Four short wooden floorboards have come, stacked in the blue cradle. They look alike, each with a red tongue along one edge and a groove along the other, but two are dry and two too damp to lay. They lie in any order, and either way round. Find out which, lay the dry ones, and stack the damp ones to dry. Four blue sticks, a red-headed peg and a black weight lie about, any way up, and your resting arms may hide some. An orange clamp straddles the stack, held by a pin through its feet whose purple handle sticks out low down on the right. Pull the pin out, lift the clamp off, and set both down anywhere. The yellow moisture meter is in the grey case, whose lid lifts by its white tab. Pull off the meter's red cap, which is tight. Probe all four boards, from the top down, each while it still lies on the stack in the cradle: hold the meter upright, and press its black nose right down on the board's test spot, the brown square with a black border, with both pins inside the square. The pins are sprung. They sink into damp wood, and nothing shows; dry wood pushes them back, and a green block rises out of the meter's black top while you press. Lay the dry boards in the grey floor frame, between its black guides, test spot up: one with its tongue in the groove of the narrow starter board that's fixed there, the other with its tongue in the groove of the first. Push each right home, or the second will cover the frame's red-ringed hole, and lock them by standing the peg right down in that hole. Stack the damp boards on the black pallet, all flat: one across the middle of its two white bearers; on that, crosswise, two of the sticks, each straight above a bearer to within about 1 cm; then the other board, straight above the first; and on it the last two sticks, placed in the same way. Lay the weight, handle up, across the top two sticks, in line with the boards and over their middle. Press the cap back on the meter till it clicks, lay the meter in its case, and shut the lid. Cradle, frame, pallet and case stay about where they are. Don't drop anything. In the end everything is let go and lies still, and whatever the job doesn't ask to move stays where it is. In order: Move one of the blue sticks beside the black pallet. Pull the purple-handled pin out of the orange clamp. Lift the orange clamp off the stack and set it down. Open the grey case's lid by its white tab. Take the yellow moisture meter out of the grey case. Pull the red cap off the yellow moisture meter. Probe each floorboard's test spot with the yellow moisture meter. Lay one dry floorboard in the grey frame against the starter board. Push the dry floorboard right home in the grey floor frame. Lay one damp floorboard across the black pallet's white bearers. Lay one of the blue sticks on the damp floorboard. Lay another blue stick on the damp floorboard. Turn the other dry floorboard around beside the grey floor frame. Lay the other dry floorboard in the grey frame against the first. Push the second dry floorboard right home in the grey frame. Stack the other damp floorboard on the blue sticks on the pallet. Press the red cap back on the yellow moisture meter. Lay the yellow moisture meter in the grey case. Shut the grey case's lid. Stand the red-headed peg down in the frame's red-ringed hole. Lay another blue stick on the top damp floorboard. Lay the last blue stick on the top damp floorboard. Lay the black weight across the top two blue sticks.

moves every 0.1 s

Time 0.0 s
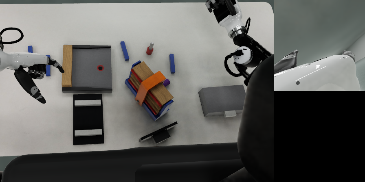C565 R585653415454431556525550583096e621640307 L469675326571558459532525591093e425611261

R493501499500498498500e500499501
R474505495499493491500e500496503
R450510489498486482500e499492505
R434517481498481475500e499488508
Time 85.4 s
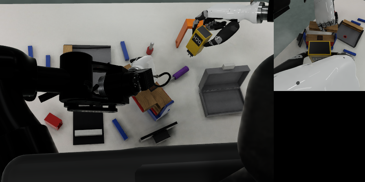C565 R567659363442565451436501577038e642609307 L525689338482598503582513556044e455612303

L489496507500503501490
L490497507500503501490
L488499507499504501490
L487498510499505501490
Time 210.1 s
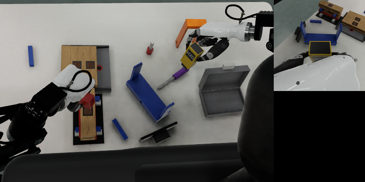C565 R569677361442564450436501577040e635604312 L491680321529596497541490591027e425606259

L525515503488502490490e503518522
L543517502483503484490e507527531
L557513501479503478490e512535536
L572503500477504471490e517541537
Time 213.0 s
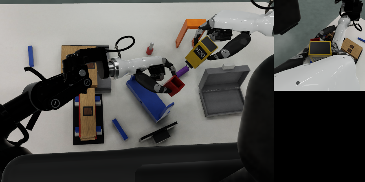C565 R560639339439562451432491572040e650585295 L548662326587508451549507587027e443640283

R491471477500501504490
R491473475500500504490
R493483479500497504490
R494491485500495504490
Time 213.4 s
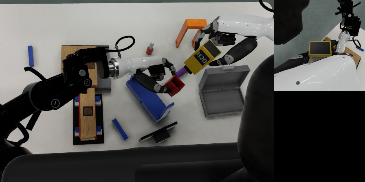C565 R557630330437558449431487571040e653583290 L548662326587508451549507587027e443640283

R496496490500495504490
R497498491500496503490
R497498493500497502490
R498498495
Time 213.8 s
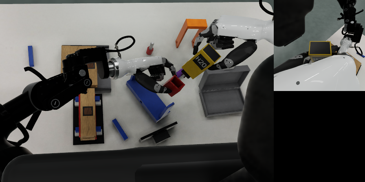C565 R555629327438556445428485567040e653584290 L548662326587508451549507587027e443640283

R498502496500497502490
R498504495500495503490
R498506496500495502490
R499506497500496502490
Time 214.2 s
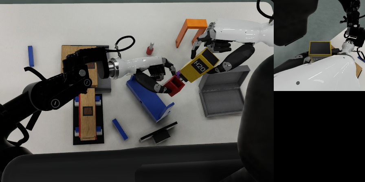C565 R555630325439555442424482563040e652585292 L548662326587508451549507587027e443640283

R500503499
hold
hold
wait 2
R499506501
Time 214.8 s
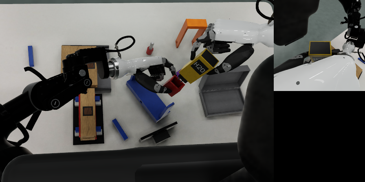C565 R554631325440554441423481561040e652585292 L548662326587508451549507587027e443640283

R499511501
R498515500
R497517501
R497514500
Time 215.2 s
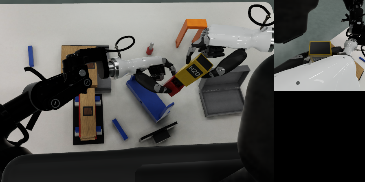C565 R553637326440554441423481561040e651587295 L548662326587508451549507587027e443640283

R498509500
R498506500
R499507500
R499507501
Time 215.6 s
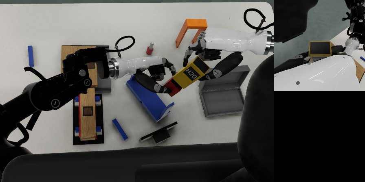C565 R553640325440554441423481561040e651589296 L548662326587508451549507587027e443640283

R499507501
R498506500e501508503
R498506500e501509503
R498506500
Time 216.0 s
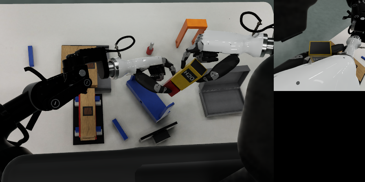C565 R552642325440554441423482561040e651591297 L548662326587508451549507587027e443640283

R498507501
R498506501
R499505501
R499503500
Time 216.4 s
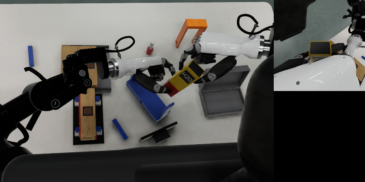C565 R552644326440554441423481561040e650592298 L548662326587508451548508587027e443640283

hold
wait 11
R500502500500500499537
R500502500500500499537
R500501500500500499527
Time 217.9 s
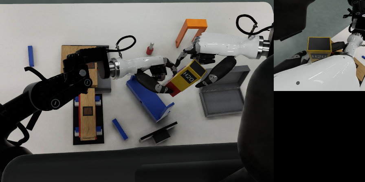C565 R552645326440554441423482561064e650592298 L549661326586507450550507587027e443640283

R500500500500500500507 L497506503
L498506502
L499504501
L499503501
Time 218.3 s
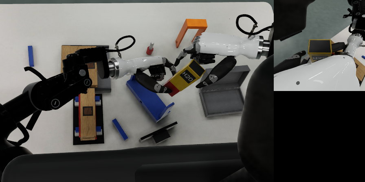C565 R552645326440554441423482561066e650592298 L548662326587508451549507587027e443639283

R501497503502501496500 L499502498495500502490
R502493506504502492500 L498501495491500503490
R503490506506502492500 L498499495491500503490
R503491505507501492500 L497499496491500504490
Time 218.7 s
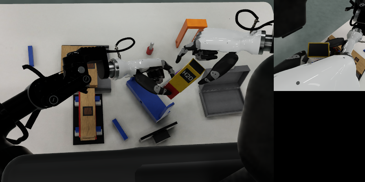C565 R553643328445563445423487563066e650588297 L548662325586505450548520585027e443638284

R503493505506501492500 L498498496491500504490
R502493504506501492500 L498498496491500503490
R502493503506501491500 L497498495490500503490
R501492503506501491500 L497498496490500504490
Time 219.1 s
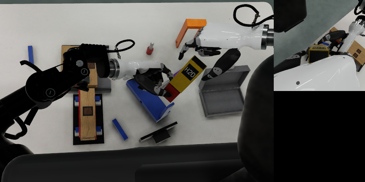C565 R554641330453574452423492563066e648584296 L547662323586502450547535581027e442636285

R499493503506500492500 L498497496491500504490
R498494501506499491500 L498497496491500503490
R498495500506499491500 L498497496491501503490
R497495499506499492500 L497497497491500504490
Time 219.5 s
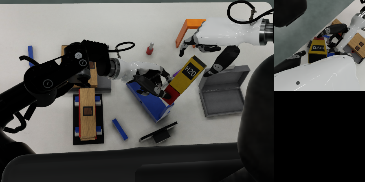C565 R554640331464584459422498563066e645580296 L546661321586498449545549575027e442633287

R497497499506499491500 L498496498491500504490
R497498499506498491500 L498496497491500503490
R496499498506497491500 L498496498491500503490
R496500498506498491500 L498497497490500503490e500481509
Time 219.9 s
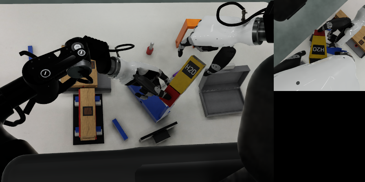C565 R554639331475590465421502562066e642576298 L546660319586495450543560567027e443631288

R495501498505498492500 L498496498491500504490e500477510
R496501498505497492500 L497491503493499504490
R497503498506497491500 L498493501492500503490
R497503498506497491500 L498496499491500503490
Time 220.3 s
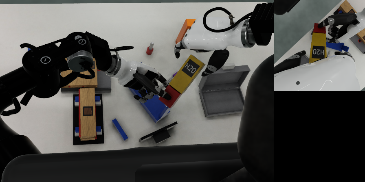C565 R553641331489596472420508560066e636573300 L545658318587492451539573556027e443624292

R497503497503497495500 L499497499495500502490e502480507
R498503498502498496500 L500497500496500502490e502476508
R499504499503498495500 L499491504497499502490
R498504498504498495500 L499494502496500502490
